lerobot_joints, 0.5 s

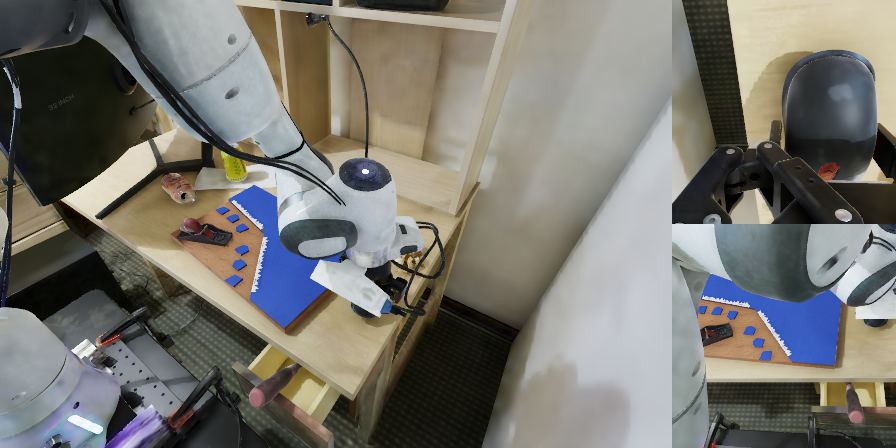R joints -39 25 8 -133 17 167 -47, 483 -286 41, 20 0 -98, 3 100 0, 65. Camera 82 -477 616, 61 44 -65, 58 -82 -1
{"j1.pos": -38.5, "j2.pos": 24.5, "j3.pos": 7.8, "j4.pos": -132.8, "j5.pos": 16.5, "j6.pos": 167.2, "j7.pos": -46.9, "grip.pos": 74}

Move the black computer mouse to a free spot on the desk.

{"j1.pos": -55.7, "j2.pos": 18.2, "j3.pos": 20.1, "j4.pos": -140.9, "j5.pos": 17.4, "j6.pos": 163.2, "j7.pos": -79.2, "grip.pos": 29}
